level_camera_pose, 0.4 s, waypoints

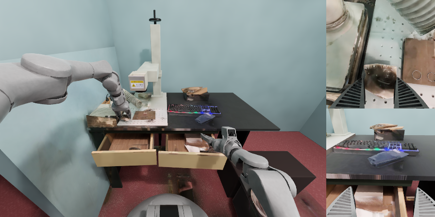R 297 501 544, 0 41 91, 100 0 0, 119. L -276 482 710, -4 93 37, 99 0 13, 61. Base. Camera 510, 0 50 87, 100 0 0
R574625386500541591600500500119 L431620427496593537599500513061 B500500500

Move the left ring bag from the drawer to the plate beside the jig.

L431622427496593537599500512076
